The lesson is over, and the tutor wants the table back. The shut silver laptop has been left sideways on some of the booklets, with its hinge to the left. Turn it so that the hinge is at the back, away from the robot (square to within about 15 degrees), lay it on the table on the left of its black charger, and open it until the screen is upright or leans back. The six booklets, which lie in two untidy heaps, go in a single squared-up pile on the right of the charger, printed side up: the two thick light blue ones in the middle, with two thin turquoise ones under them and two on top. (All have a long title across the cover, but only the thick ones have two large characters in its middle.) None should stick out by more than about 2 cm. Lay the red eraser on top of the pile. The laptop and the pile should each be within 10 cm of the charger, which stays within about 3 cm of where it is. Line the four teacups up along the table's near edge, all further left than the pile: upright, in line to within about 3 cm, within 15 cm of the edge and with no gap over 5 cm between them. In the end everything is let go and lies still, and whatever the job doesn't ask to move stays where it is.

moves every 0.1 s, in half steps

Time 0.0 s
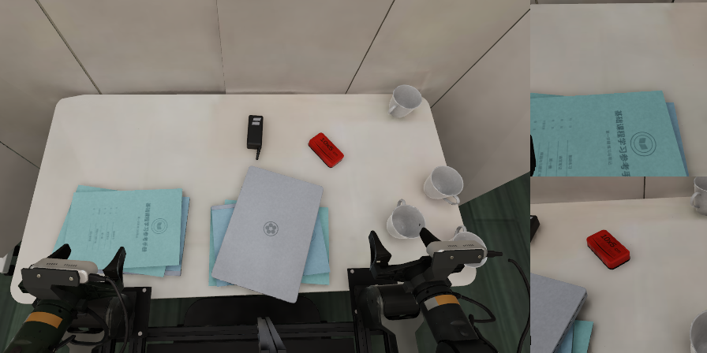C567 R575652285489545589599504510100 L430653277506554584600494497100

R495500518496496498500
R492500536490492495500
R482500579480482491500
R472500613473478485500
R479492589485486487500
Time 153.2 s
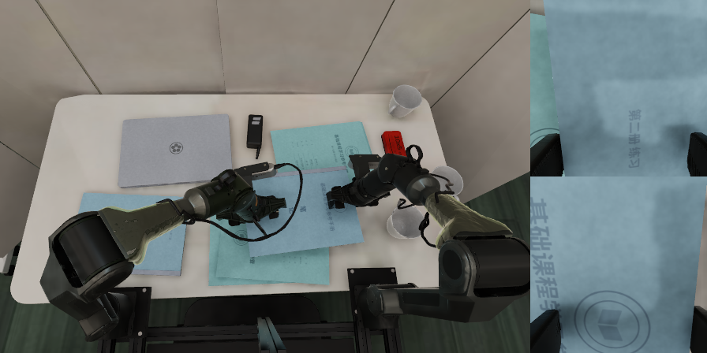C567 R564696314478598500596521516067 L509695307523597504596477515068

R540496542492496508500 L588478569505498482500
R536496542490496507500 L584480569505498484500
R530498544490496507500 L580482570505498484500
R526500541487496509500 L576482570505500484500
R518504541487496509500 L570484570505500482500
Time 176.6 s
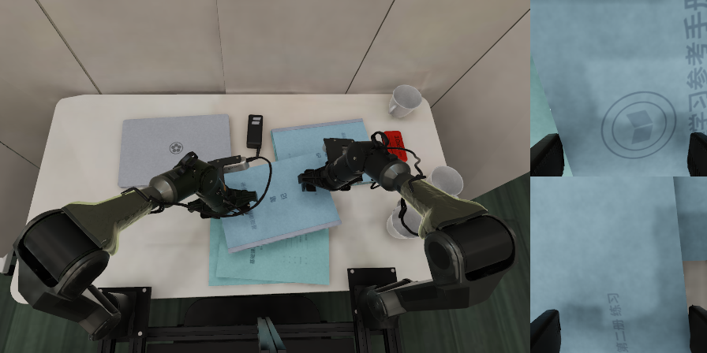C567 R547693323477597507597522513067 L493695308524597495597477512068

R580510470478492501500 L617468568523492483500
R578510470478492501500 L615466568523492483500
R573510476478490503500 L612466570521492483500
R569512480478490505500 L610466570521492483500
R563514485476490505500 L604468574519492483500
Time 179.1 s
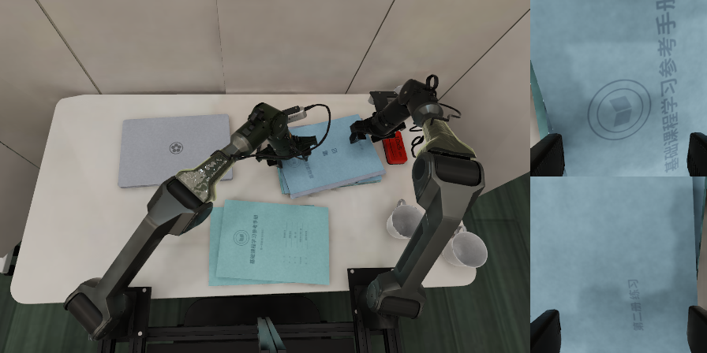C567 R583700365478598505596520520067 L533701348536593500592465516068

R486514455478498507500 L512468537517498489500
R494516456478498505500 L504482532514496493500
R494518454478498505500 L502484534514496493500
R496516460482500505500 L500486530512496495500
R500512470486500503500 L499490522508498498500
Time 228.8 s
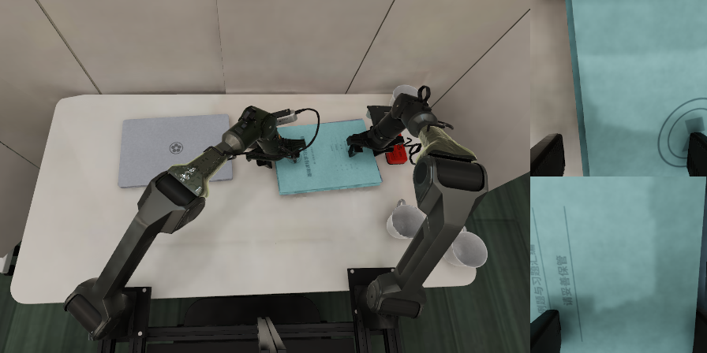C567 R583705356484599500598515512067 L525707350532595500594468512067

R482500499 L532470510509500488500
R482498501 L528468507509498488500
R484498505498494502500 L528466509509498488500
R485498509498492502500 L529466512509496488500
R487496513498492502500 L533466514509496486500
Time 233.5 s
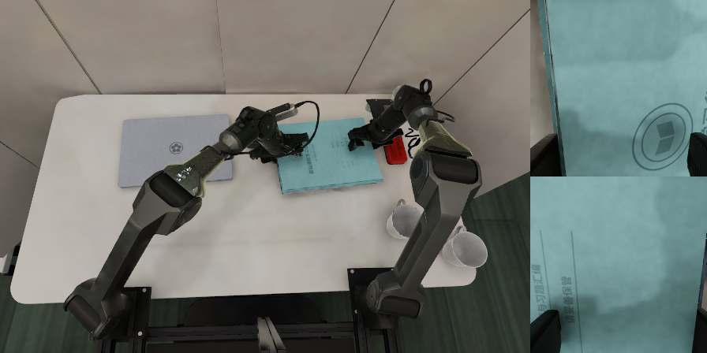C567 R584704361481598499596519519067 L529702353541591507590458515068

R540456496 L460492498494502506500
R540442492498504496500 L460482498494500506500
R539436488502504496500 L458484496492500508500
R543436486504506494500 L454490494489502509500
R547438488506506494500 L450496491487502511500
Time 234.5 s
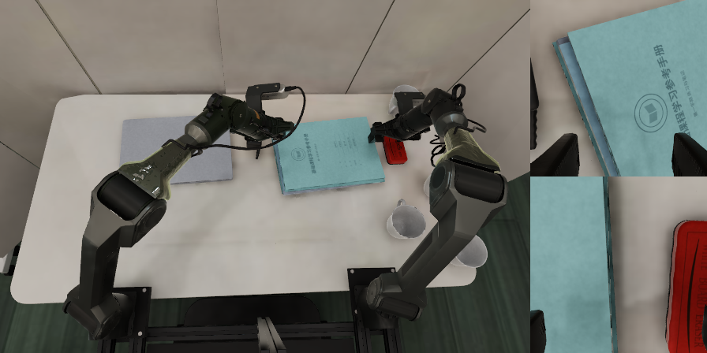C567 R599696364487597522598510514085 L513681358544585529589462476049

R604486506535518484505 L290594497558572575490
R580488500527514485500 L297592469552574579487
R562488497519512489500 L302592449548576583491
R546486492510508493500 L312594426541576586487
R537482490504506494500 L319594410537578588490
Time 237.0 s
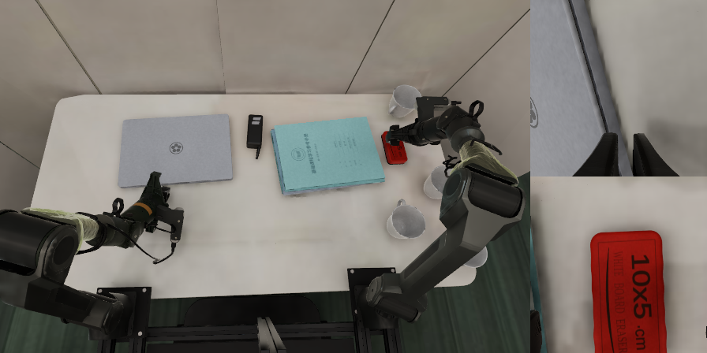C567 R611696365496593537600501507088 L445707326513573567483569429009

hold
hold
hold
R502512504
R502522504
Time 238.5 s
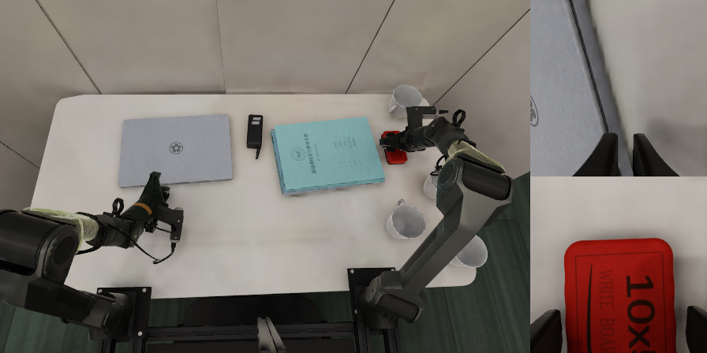C567 R612711368496592538600501508060 L444707326513572568483569430009

R496520496498500500479
R498516498498500500490
R498516496498500500491
R496516496498500500491
R496498498
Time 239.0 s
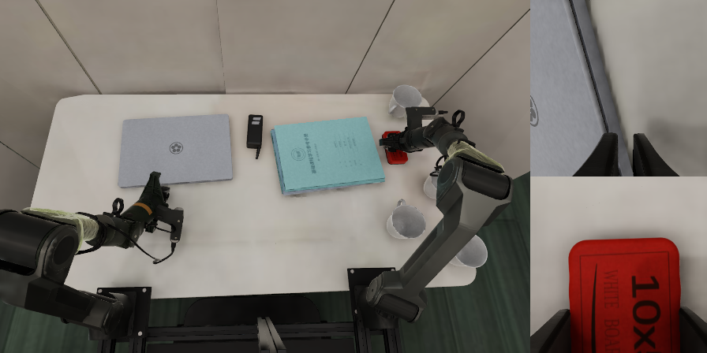C567 R612711368496593538600501508054 L444707326513572568483569430009

R498478498
R498442496
R498408498
R498396500
R500404502
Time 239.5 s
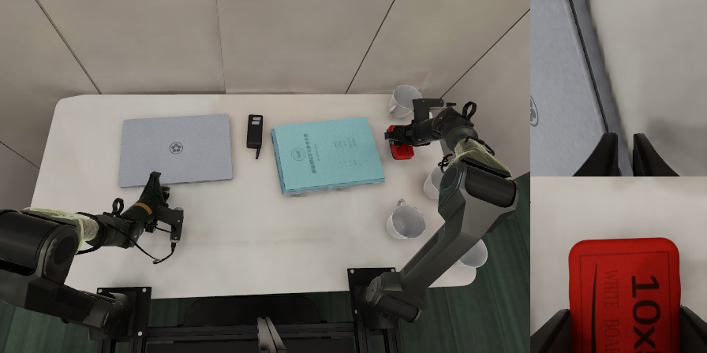C567 R613700368496593537600501507054 L444707326513572568483569430009

R498438500
R498464498
R498480498
R500484500
R500484500
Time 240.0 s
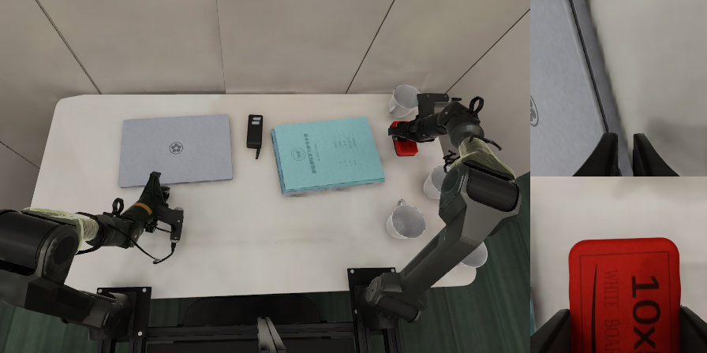C567 R613696367496593536600501507054 L444707326513572568483569430009

R500484500
R500486502
R500490502
R500494502
hold
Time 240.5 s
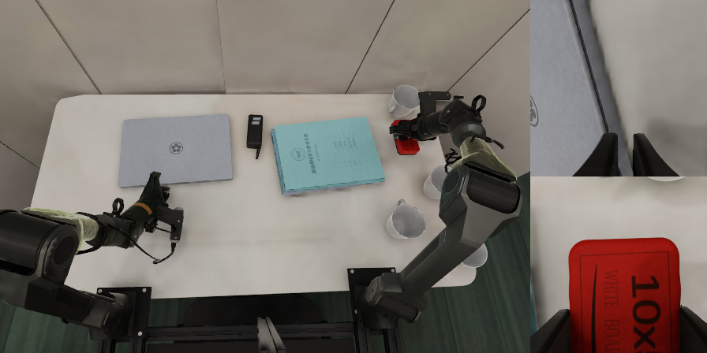C567 R613694368496593537600501507054 L444707326513572568483569430009

hold
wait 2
R484500497
R466502494500498500490
R427504486500496500490
R395508480500494500490
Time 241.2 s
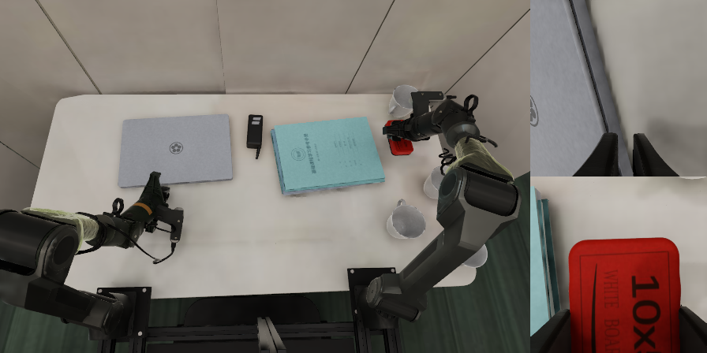C567 R605694366496593536600501509053 L444707326513572568483569430009

R373508477502492500490
R365506477502492500490
R365506477502494500490
R365506477502494500490
R365508475502494500490
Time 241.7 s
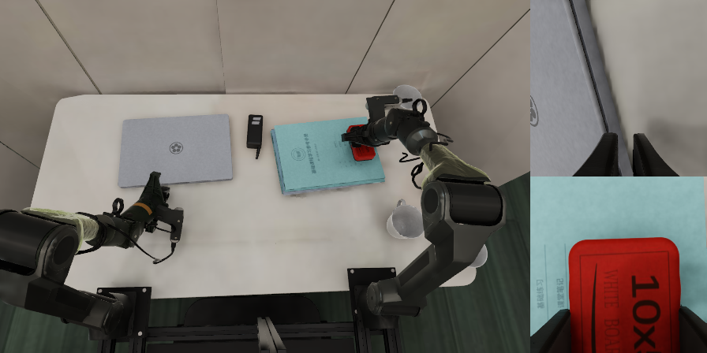C567 R576694361494593536599501516053 L444707326513572568483569430009

R367510475502494500490
R399524481
R431538486
R466546494
R488552497
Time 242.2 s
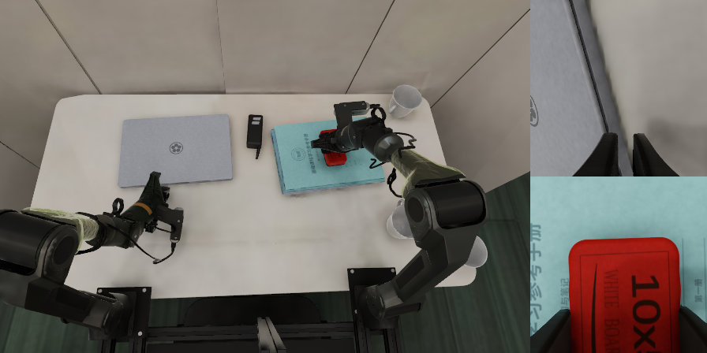C567 R559696358493593537598500518053 L444707326513572568483569430009

R496546498
R498538496
R498528496
R498522496
R498518496
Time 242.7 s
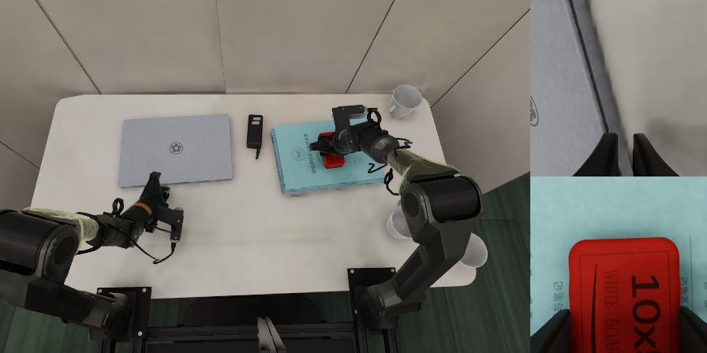C567 R559701358493592537599500517053 L444707326513572568483569430009

R498518494
R498518494
R498518494
R500514496
R500512496
R500510496
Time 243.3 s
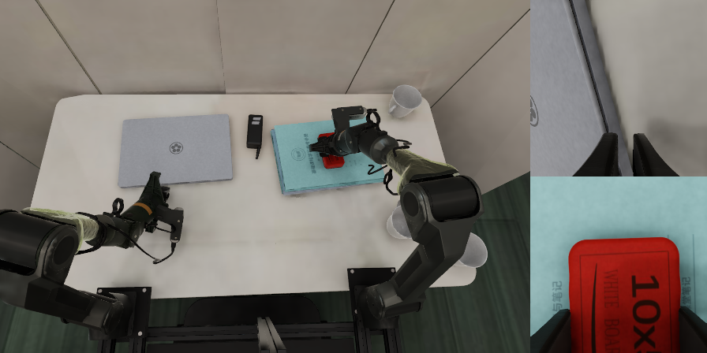C567 R559702358493592538598500517053 L444707326513572568483569430009

R500508496
R500508496
R500508496
R500506496
R500506496
R500506496
R500506496
R500506496
R500506496
R500504498
R500504498
R500504498
R500504496
R500504496498498500532
R500504498498498500532
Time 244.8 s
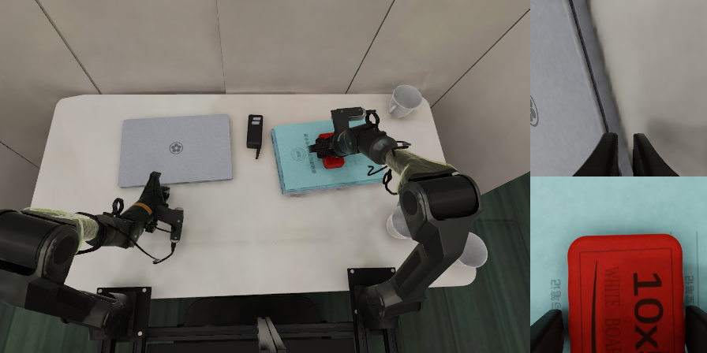C567 R559703357493593536598500518073 L444707326513572568483569430009

R500500498500498500520
R500500500500500500500
R500500500
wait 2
R504488504504500500500
R504476508506500500500
R503454512512502503500
R501434516518502503500
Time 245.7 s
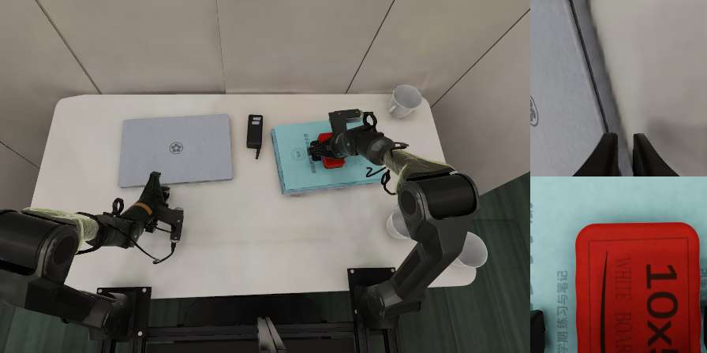C567 R558704357493593536598500519084 L444707326513572568483569430009

R501410522524502505500
R500390530530502506500
R500390530530500506500
R503398526528502505500
R530420542520510505500
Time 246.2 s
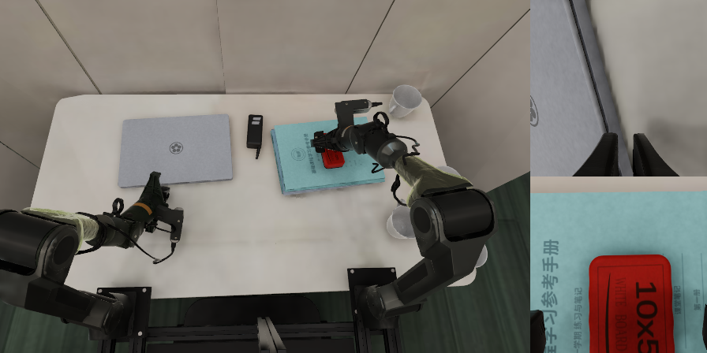C567 R558692359491589545598500519084 L444707326513572568483569430009

R557438559514518507500
R598446583512528509489
R625454591507536510489
R646458588505538512486
R652458582507536512491
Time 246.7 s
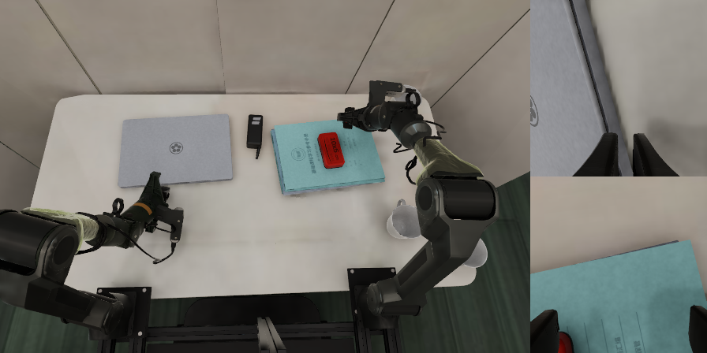C567 R576688373496587550600506499069 L444707326513572568483569430009

R656458570509532513488
R659458561509532513492
R664458549511530513488
R664456539513528513491
R657460528515524511490
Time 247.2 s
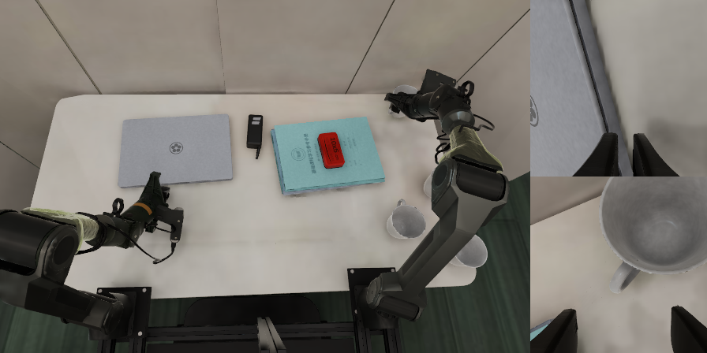C567 R612688385499585553595517473048 L444707326513572568483569430009

R647464522516522509493
R599482519512514505500
R555496517510506501500
R523496515508500498500
R511486519510500497500
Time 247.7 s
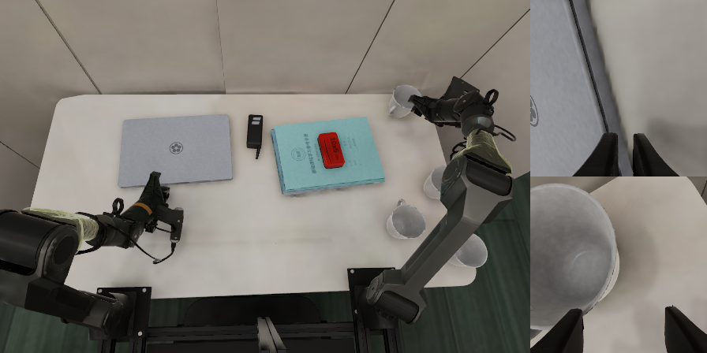C567 R627695387499584553591522466043 L444707326513572568483569430009

R511470519510500495500
R511460517510500495500
R509456515510500495500
R511454515510500495500
R511454513510500495500
R511454513510500495500
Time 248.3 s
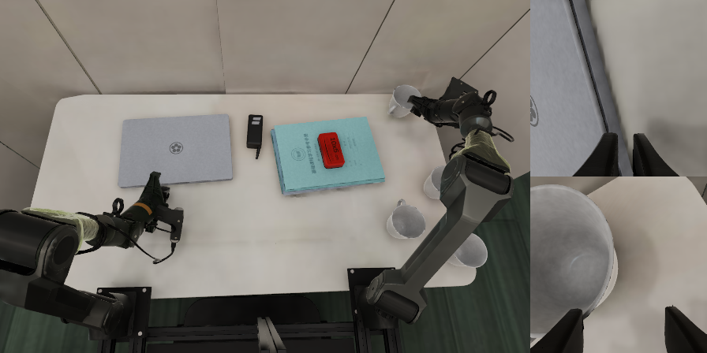C567 R627695388500584554591522466043 L444707326513572568483569430009

R507460512510500495500
R505464510508500496500
R504474506506500498500
R502486502
hold
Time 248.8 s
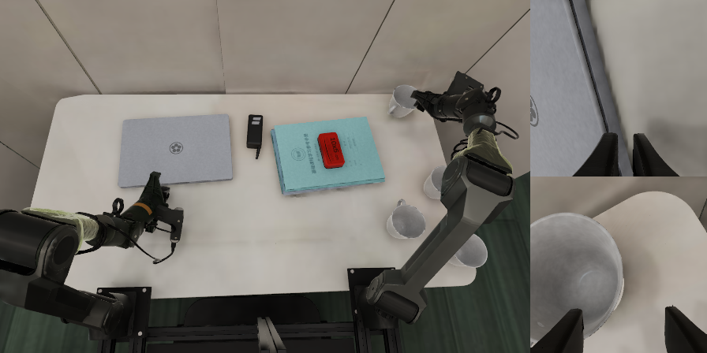C567 R628691390501582558592522467043 L444707326513572568483569430009

hold
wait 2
L502504506
L501510510
L503514518
L505514526
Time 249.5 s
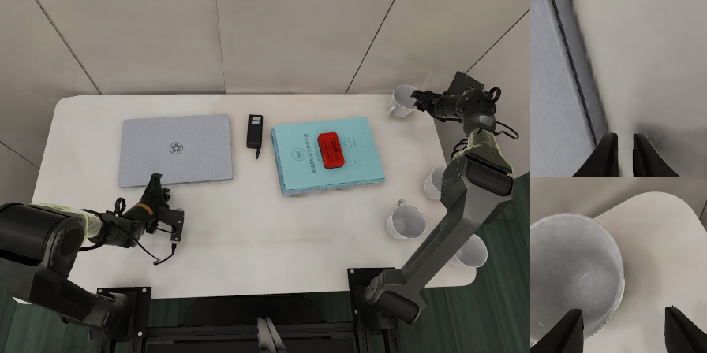C567 R628691390501582558592522467043 L444710326513574566483567428009

L506510530
L506508530
L507504526
L505502522
L503502514
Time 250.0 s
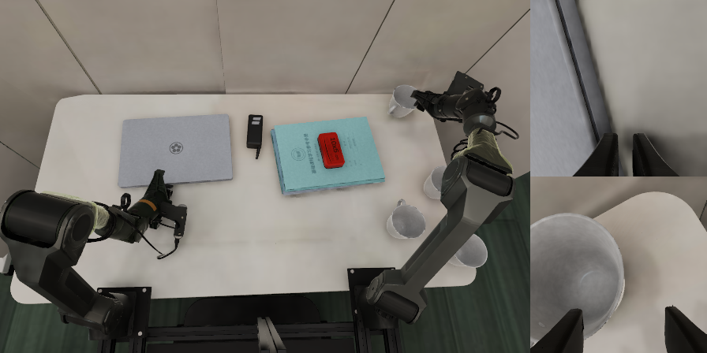C567 R628691390501582558592522467043 L445712330513572568483569430008

L501502510
L502502508
L502502506
L500502506
L500502506
L500502504
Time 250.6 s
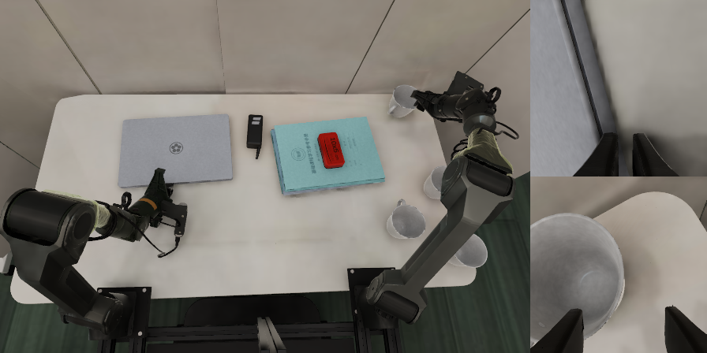C567 R628691390501582558592522467043 L445712331513572568484569430008

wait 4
L500504500
L500504500
L500504502
L500506502
L500506502
L500506502
L500506502
L500504502
L500504502
L500506502
L500506502
L500506502
L500506502
L500506502
L500504502
L500504502
L500506502
L500506502
L500504502
L500504502
L500506502
L500506502
L500504502
L502504504
L502504504498500500507
L502502504500500500507
L502502504500500500507
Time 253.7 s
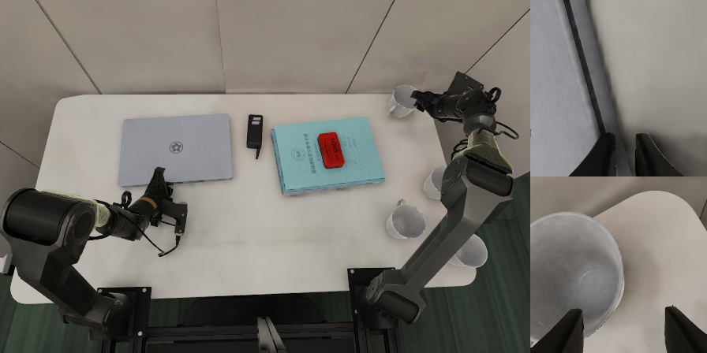C567 R628691389501582558592522467043 L445712331513572569484570430012

L502502506500502502506
L502502504498502502507
L502502504498502502506
L502502506498502502507
L502502506498502502506
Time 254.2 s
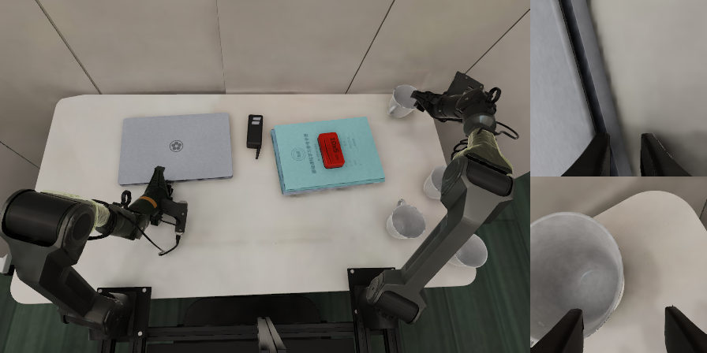C567 R628691389501582558592522467043 L446711332513571569485570430017

L502500506500502502507
L502500506500502502506
L502500506500502502507
L502502506498502502506
L502502506498502502505
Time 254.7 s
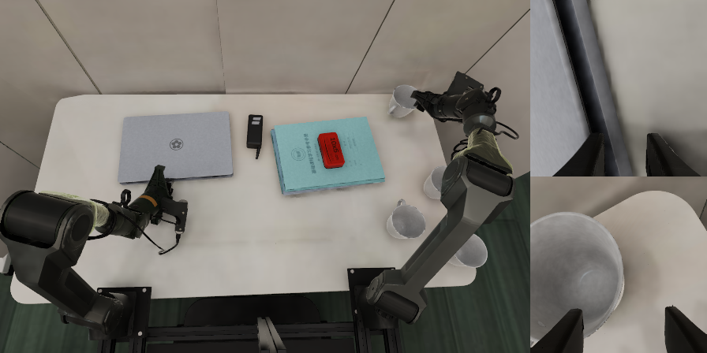C567 R628691389501582558592522467043 L446711332513571569484570430023

L502502504
L502502504
L502504504
L502504504
L502502504
L502502504
L502502504
L502504504
L502504504
L502502504
L502502504
L502504504
L500498500
L500492498
L500482498506502500500
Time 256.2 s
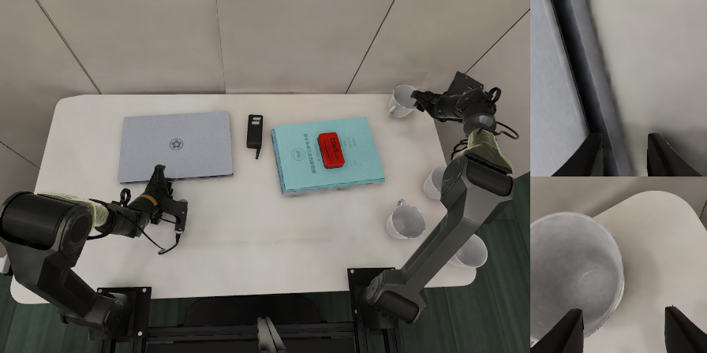C567 R628691389501582558592522467043 L446711332513572568484569430024

L500474498512502499500
L504470506522502495500
L505466514534502494500
L507468522530502494500
L505478524522502497500
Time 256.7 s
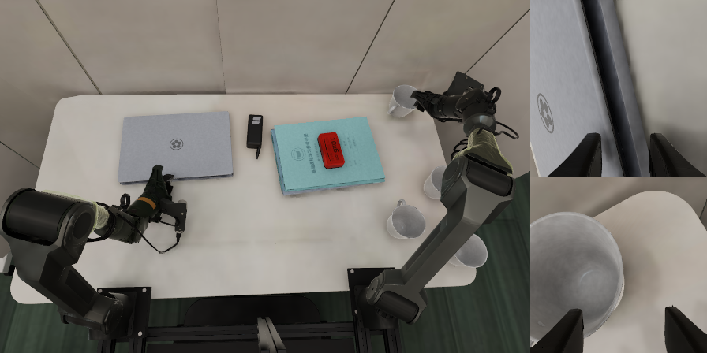C567 R628691389501582558592522467043 L446708334515564575486577438026

L501486522514500499500
L501488524510500499500
L501484526510500499500
L503482526510500499500
L503484518510500499500
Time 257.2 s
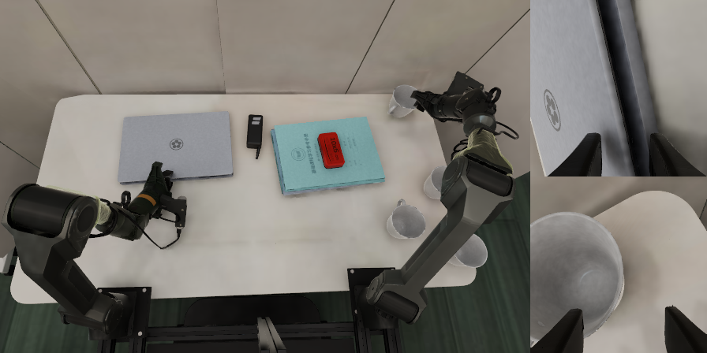C567 R628691389501582558592522467043 L445708337514562577487578439026

L503486512508500498500
L504486508508500498500
L504486508508502498500
L506486508508502498500
L504486508508502498500
L504486508508500498500
L504488508506500500500
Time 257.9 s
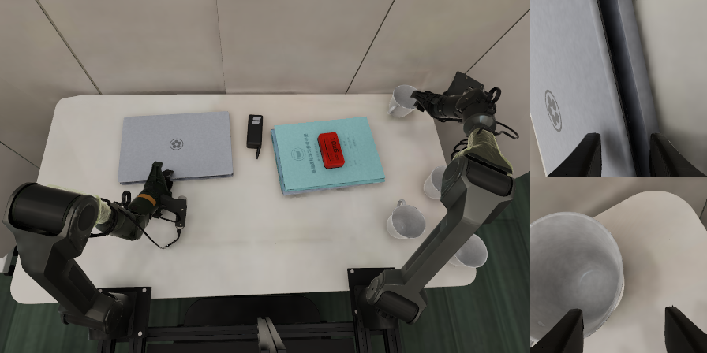C567 R628691389501582558592522467043 L445708337515562577487579440027

L504488508
L502490508
L502490506
L502490506
L500492506
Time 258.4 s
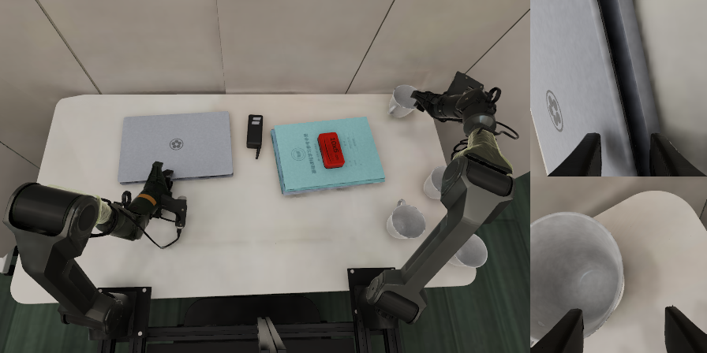C567 R628691389501582558592522467043 L445708337515562577486579440027

L500492506
L502492506
L502492506
L500494504
hold
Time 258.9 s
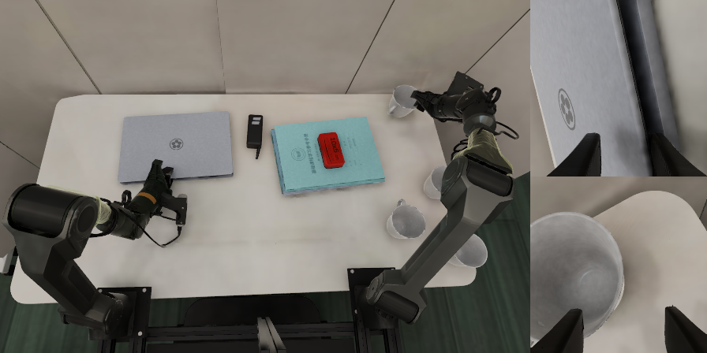C567 R628691389501582558592522467043 L446706338515559579486580442027

L498506496
L500506496
L500504496
L498504496
L500504496
L500504496
L500504496
L500504496
L498496502502500498500
L498488506
L500480508508500496500
L500470508512500497500
L499458512520500495500
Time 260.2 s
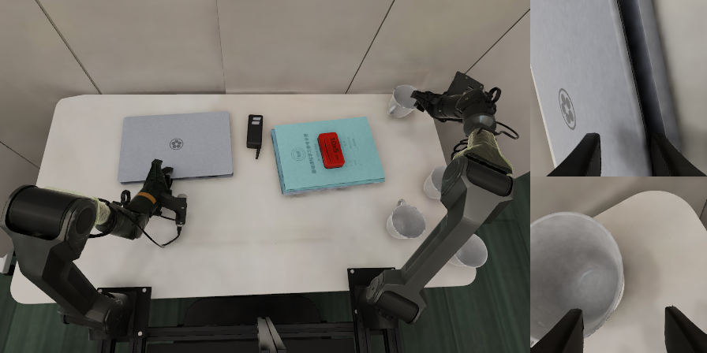C567 R628691389501582558592522467043 L446705338515559579487581442027

L499446514526500493500
L499432518532498494506
L499422524534498492506
L498412530536498492506
L498402536536498492500
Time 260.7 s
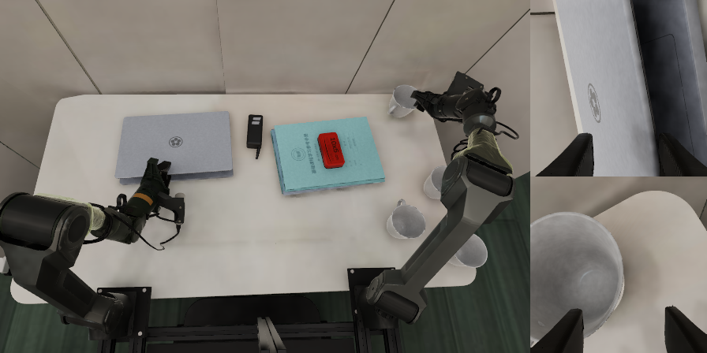C567 R628691389501582558592522467043 L446698339516550585489587451036

L495392548536496492506
L495382558536496492500
L494378570536494494505
L494374580536494494500
L491378586534492494505
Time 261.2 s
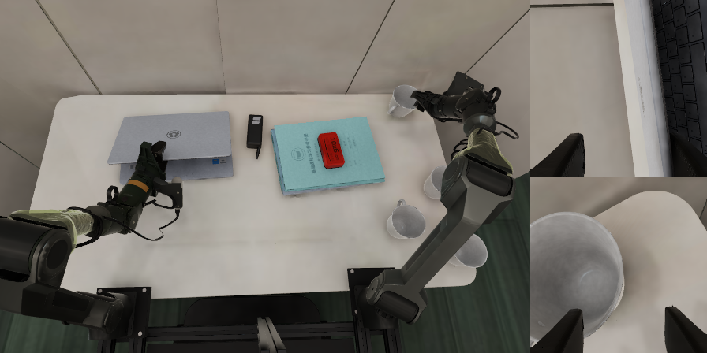C567 R628691389501582558592522467043 L445683347516539591492592462046

L490386584528492495500
L490396582524494495500
L488400581524494495500
L486406581524494495500
L488414581522494497500
